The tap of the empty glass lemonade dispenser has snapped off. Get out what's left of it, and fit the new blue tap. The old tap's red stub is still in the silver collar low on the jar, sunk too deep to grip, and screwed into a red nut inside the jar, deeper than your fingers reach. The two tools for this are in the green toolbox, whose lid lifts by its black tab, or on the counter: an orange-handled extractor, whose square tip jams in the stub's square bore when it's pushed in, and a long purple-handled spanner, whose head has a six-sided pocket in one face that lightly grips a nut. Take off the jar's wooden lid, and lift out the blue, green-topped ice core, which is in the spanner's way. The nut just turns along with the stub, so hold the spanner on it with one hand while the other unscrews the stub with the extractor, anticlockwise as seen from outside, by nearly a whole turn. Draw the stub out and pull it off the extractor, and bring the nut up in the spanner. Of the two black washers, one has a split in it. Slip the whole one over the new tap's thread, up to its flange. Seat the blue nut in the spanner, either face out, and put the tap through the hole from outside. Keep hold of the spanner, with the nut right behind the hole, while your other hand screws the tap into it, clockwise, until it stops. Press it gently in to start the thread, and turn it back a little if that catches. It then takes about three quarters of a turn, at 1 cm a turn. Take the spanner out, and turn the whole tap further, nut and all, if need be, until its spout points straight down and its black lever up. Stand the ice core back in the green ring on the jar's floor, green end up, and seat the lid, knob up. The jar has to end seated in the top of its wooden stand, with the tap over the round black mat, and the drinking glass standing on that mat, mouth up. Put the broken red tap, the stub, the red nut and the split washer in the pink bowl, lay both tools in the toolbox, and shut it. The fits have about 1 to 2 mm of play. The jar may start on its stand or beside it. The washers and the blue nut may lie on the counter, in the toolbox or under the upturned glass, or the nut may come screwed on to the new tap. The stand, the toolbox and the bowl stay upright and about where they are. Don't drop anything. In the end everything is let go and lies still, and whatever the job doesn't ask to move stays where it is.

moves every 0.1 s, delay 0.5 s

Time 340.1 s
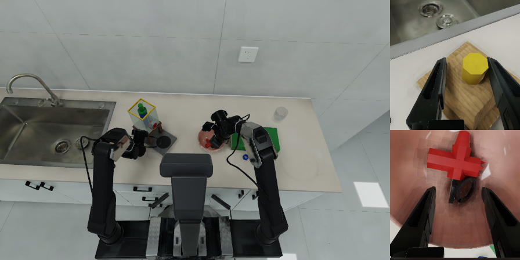C559 R527734373480597513560501580044 L396731374416535542546501589042

R536493512505512505522 L514461506499507497500
R536496513505512506510 L514461507499508497500
R538498513506512506500 L514462506500508497500
R539498514506512506500 L514461506500508497500
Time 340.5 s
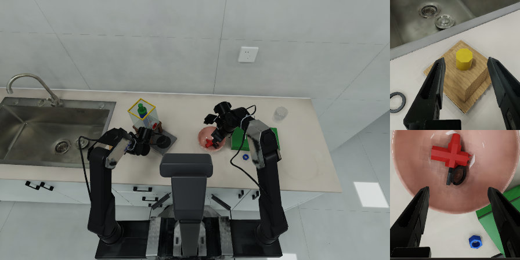C559 R530720375477596518562500578067 L404720372419537546550501587047

R538499514506512506500 L514461506499508497500
R539499515507512505500 L514461506500508497500
R539499514507512505500 L515463508500510498500
R539498513507512505500 L517465509500511498500
